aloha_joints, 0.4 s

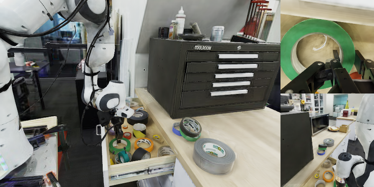R joints 22 50 -1 -131 -3 181 30, 427 172 -131, 0 0 -100, 9 100 0, 25. Camera 186 -539 439, 43 83 -36, 89 -45 4
[0.379, 0.872, -0.009, -2.279, -0.057, 3.159, 0.518, 0.30]

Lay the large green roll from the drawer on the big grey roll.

[0.352, 0.710, -0.002, -2.358, -0.064, 3.077, 0.501, 0.00]
